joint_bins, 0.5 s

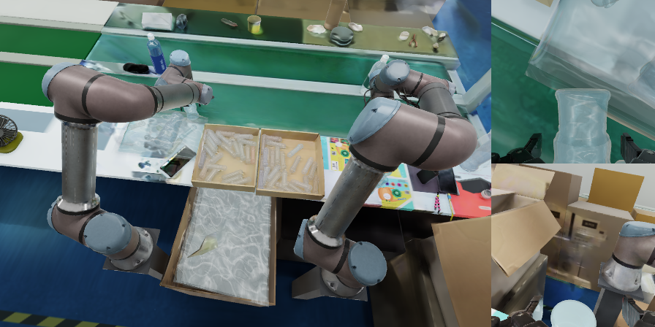R joints 70 -65 85 -50 -117 -25, 373 -508 218, -88 -16 -45, -26 95 17, 87. L joints 73 -52 89 -129 -87 -43, 703 320 16, 7 4 -100, -44 90 0, 87. Camera -171 -30 1003, 51 3 -86, 11 -99 2

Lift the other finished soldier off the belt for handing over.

128 128 128 128 128 128 254 128 128 129 127 128 128 94
